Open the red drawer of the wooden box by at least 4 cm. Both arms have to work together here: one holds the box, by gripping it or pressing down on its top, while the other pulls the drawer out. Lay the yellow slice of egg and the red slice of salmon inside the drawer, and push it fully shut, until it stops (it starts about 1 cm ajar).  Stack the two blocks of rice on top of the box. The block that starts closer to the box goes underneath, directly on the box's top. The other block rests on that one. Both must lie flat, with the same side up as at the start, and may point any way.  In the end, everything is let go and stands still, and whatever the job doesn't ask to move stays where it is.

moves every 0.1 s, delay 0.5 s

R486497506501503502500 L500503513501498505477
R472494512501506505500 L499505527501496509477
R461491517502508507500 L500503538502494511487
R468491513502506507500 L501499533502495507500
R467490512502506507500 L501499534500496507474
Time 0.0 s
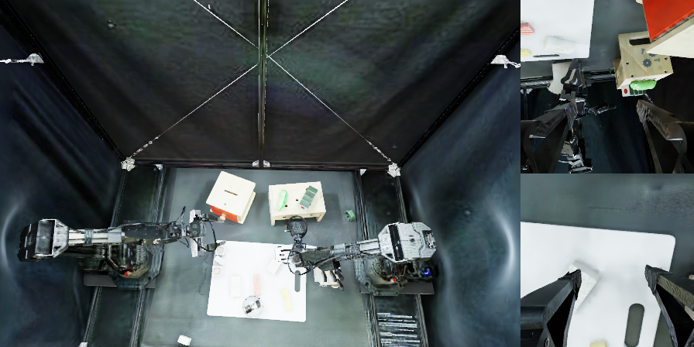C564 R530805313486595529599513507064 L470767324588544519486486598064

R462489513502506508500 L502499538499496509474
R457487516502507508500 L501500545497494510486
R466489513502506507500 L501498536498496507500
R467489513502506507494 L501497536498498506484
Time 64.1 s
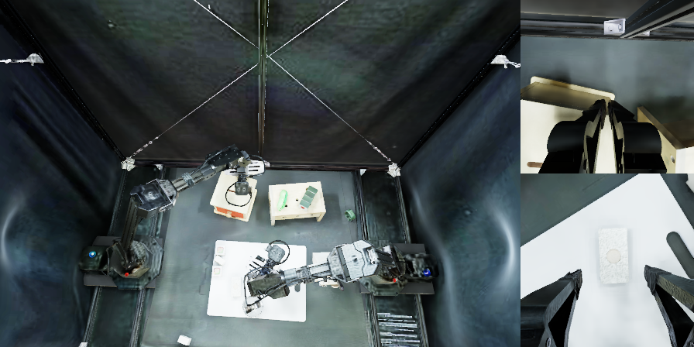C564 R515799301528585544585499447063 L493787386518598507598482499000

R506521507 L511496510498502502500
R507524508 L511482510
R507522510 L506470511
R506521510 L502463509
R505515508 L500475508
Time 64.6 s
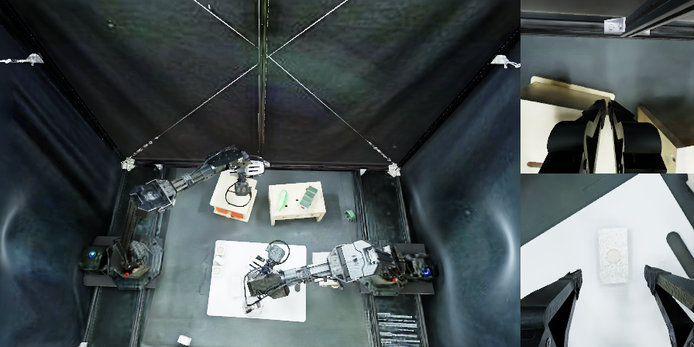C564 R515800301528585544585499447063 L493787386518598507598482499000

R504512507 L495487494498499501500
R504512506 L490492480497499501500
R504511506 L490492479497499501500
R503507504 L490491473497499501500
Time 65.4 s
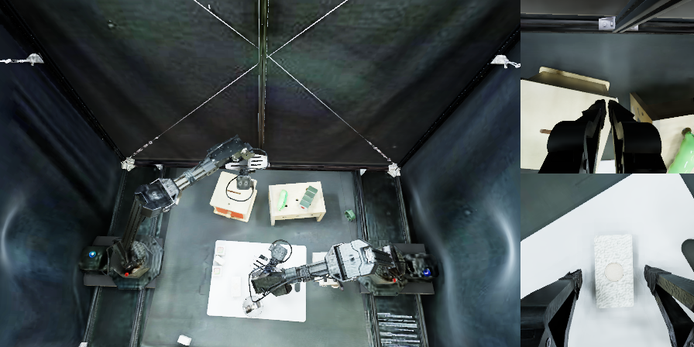C564 R518810304527586544585500448063 L495775384515599502599485498000

R501501502 L487502471496499501505
R501501502 L486501465496499501505
L490502473497499501505
L490503472497500501512
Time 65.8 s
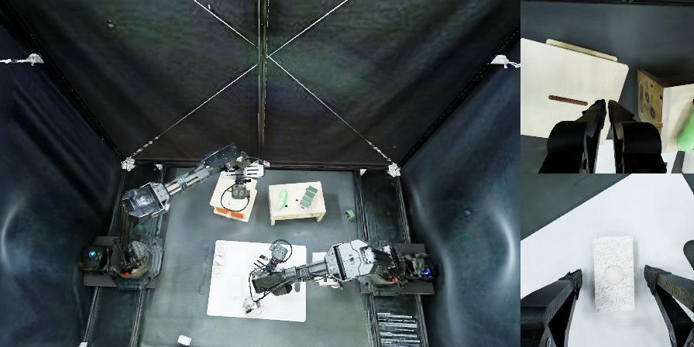C564 R518812304527586544585500448063 L491772373513599497599487498000

L487506470496499501512
L485506465496499502507
L490505474497499501500
R500500500500500500461 L490506473496499501513
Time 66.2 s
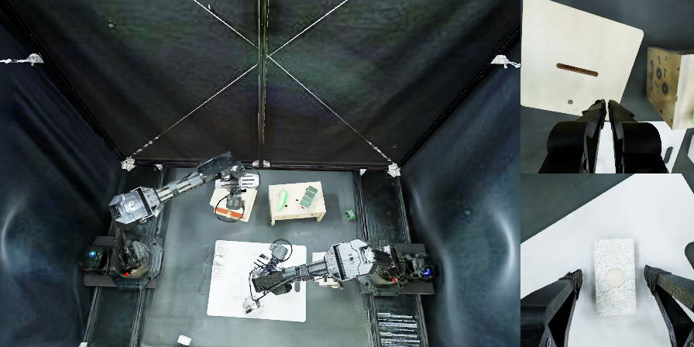C564 R519812305528585544585499447063 L486772360512599492599488499000

R500499499500500501461 L487508470496499502512
R500500500500500500474 L485508466495499502507
R500499499500500500487 L490507473496499501500
R498490501500499501487 L490508473496499501513
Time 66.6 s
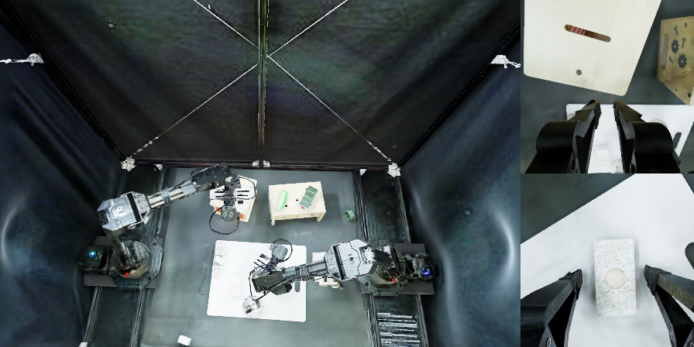C564 R519812305528585544585499447063 L482773350511599489599489500012

R497482504500498500487 L488510471496499502512
R495474505 L486511465495499503507
R494475504499498502490 L490509473497499502500
R488473508499494503490 L490510473497499502512
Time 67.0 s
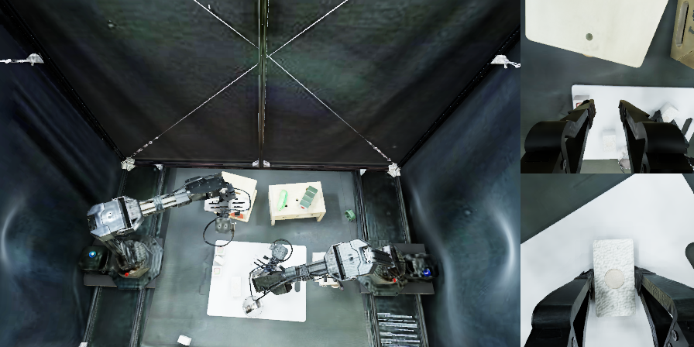C564 R519812305528585544585500447037 L477774339509598484600491500024

R484471512499489503490 L488513471496499502512
R481468515499486503490 L487514466495499502507
R485474512499490503490 L491511473496500502500
R484475514500490504490 L491513473496499502513
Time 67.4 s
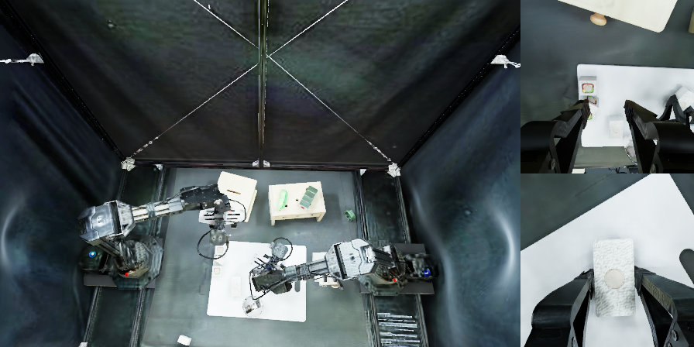C564 R520809306530584545585498448037 L473775327507597479600492500036

R481474515500487504490 L489515471495498503513
R479472519499485504490 L488517465495499503507
R482476515499489504490 L491514473496499502500
R481475518500489504490 L493518474496499502500
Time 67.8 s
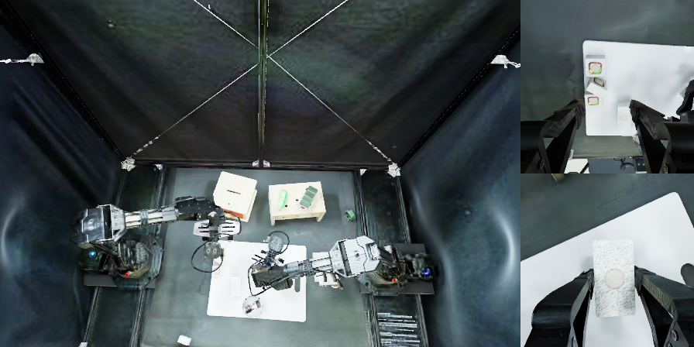C564 R517803310525585547591497458037 L468778316506597475600493500048

R479474519500486503490 L493522473496499503500
R477472521500485504490 L493523470496499503500
R475471526499484504490 L496522478497499503500
R472470529500482504490 L499519488498499503500
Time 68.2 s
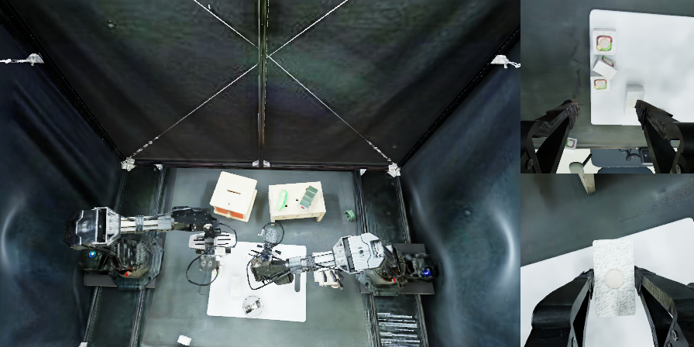C564 R513798316517585550596497472037 L464781305505595470600495501060

R476473524500486505490 L501516496499498503500
R475473525500485505490 L501513500499498503500
R473473526500482504490 L500510500
R476474524500485505490 L499510501
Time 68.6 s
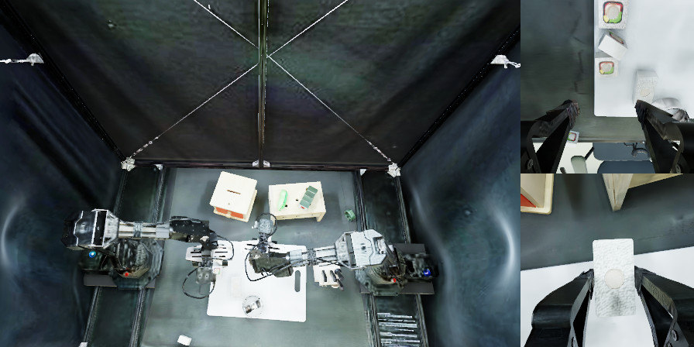C564 R508793322511585551599496486037 L462785296504594466600496501060

R475474526500485505490 L500509502
R472473529500483505490 L499509502
R475475524500486505490 L499509502
R475479525500486505490 L499507501
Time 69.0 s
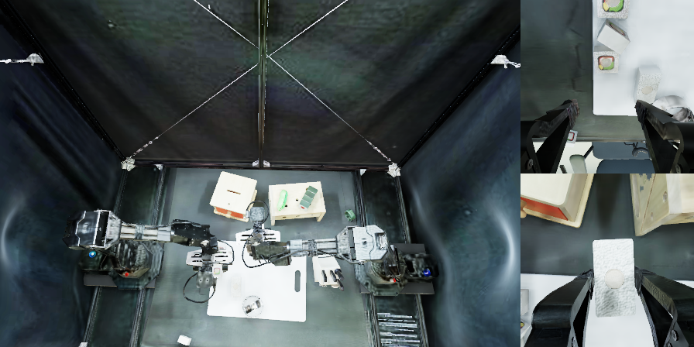C564 R501788332500586552600495508037 L462788293504593465600496501060

R473481527500483504490 L500504502
R475484523500485504490 L500502501
R475487527500485504490
R473488527500483503490
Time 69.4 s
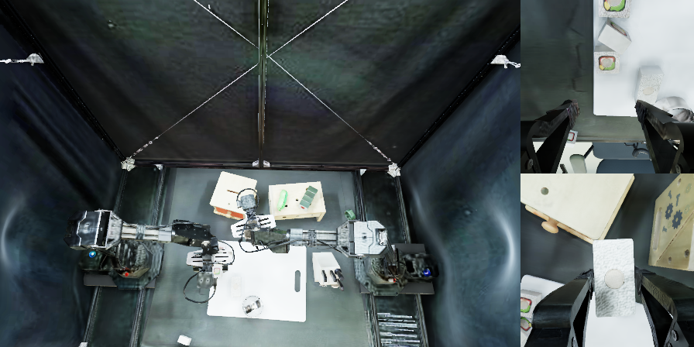C564 R494783342489586550596496528037 L462789292503593464600497502060

R474488524500486503490
R478491523499488504490
R479492519500489504490
R481494517500490504490
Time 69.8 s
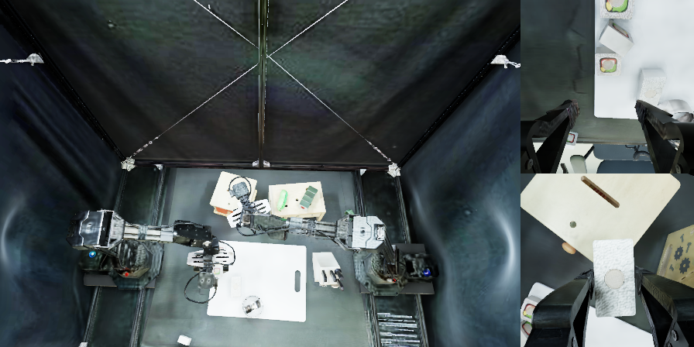C564 R488780350480586547590497543037 L462790292502593464600499502060

R483493515500491504490
R485492512500493504490
R486490509500494504490
R488492507501496504490
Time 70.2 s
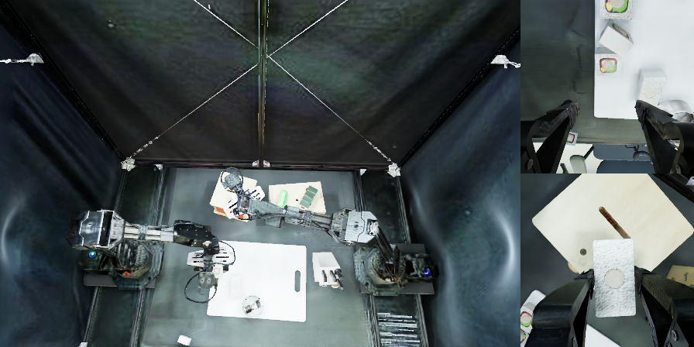C564 R481779359472586542580497559037 L462790292502593464600499502060

R489493505501497504490
R490494505501498503490
R490494504500498503490
R491493505501498504490
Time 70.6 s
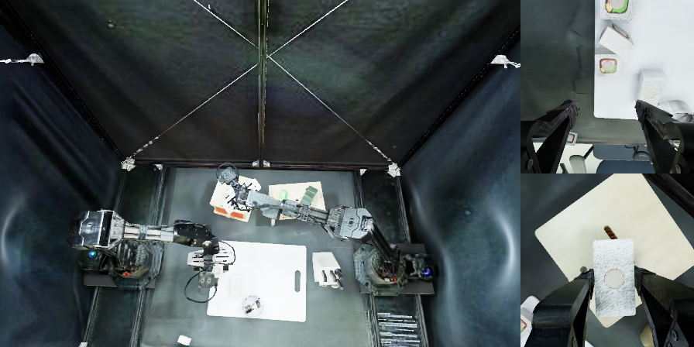C564 R477780364468586539574498567037 L462790293502593464600499502060

R492492506501498504490
R493491504501498503490
R494491502500499503490
R494489501501499503490
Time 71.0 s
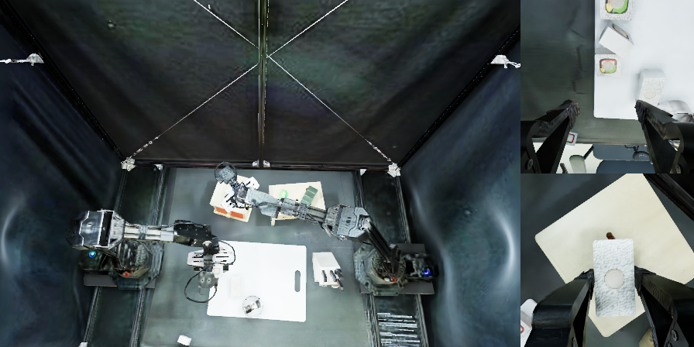C564 R476782365467586538573498569037 L462790293502593464600499502060

R494489501501499503490
R494489502501499504490
R494491501501499503490
R497492501
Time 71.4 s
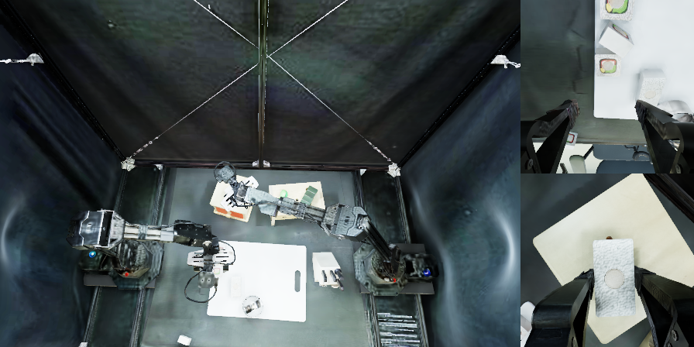C564 R475783366466586537572498570037 L462790293502593464600499502060

R498494501
R499496500
R500497500
R500497500
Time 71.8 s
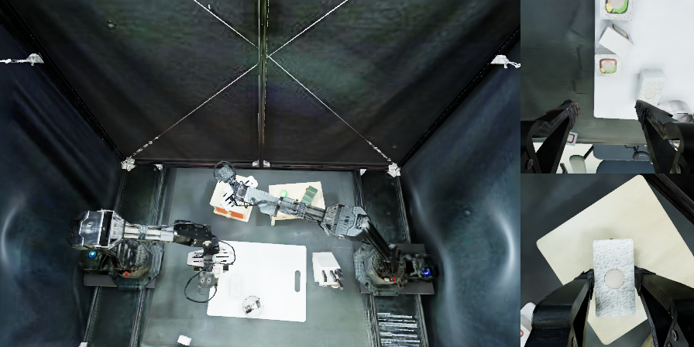C564 R474782366465586538571499570037 L462790293502593464600499502060

R499498499
R500497500
hold
R500503500 L512506495
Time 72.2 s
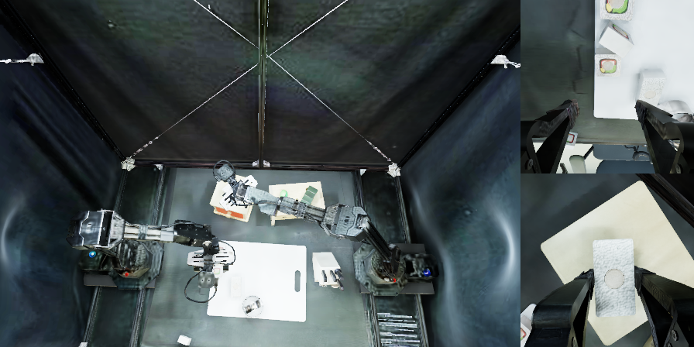C564 R473781367464585538571499570037 L462790293502593464600499502060

R500506500 L525513491
R501510500 L536515487
R502512499 L528510488
R503514500 L528511488
R503515499 L532513487
R503516499 L528511488
R503514499 L517511487
R504514499 L507513488
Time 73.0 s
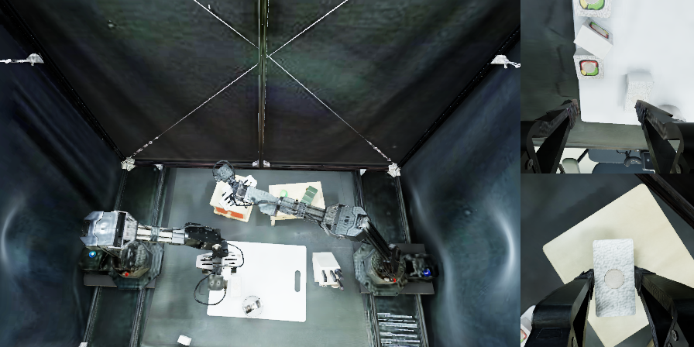C564 R472781367462584538571500571037 L468794291502594465600499503060

R504514498 L504516488
R504514499 L502517487
R503511499498501498520 L499518488
R504511499498501498520 L498517489
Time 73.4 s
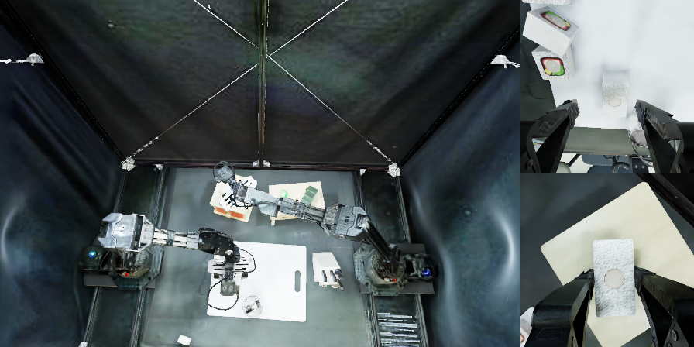C564 R472783367462584538570500571037 L477800288501594465600500503060

R503511499499501498515 L498511491
R504512500 L498505494
R503495499 L498501496
R502477499 L497500497
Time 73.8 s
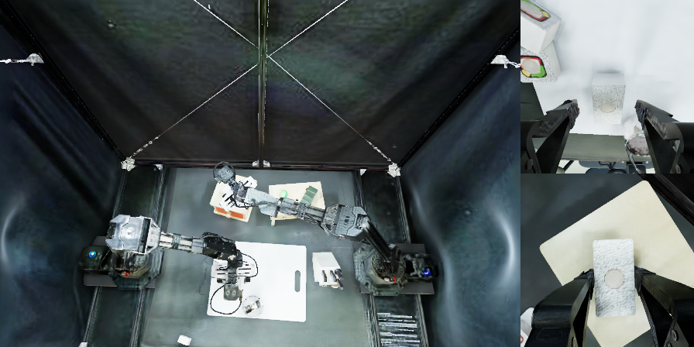C564 R472783367462584538570500571037 L480805285503594465600498503060

R504467497 L498499497500502499463
R507462495 L497500497500502500463
R516461488 L498499497500501500476
R523461483501499503500 L499498498500501500488
